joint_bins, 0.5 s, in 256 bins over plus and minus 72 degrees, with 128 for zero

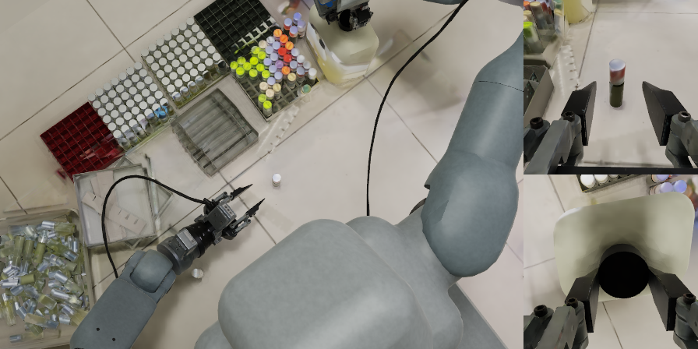R joints 36 32 -115 81 37 -19 -41, 425 -450 220, 0 -1 -100, 97 -25 0, 40. L joints 35 -55 63 -72 -28 -24 18, 259 -82 105, 6 -91 -40, -100 -7 0, 39. Camera 88 26 1659, 13 -9 -99, -60 -80 0

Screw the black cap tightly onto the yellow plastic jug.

120 123 141 128 181 89 156 90 128 128 128 128 128 128 128 101
